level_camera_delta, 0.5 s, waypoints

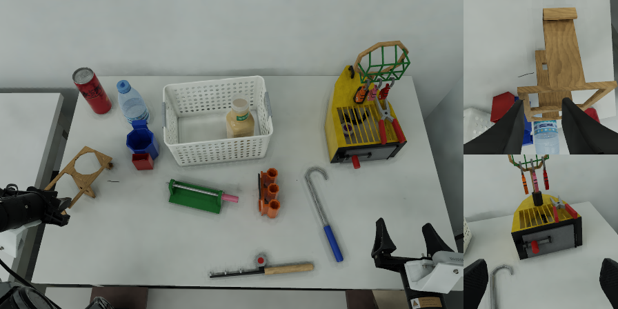R 314 680 172, 4 20 98, 98 17 -7, 88. L -397 727 252, 17 86 48, -90 -6 43, 29. Camera 854, -2 90 44, 100 3 0

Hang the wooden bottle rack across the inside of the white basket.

L517487502502501490499
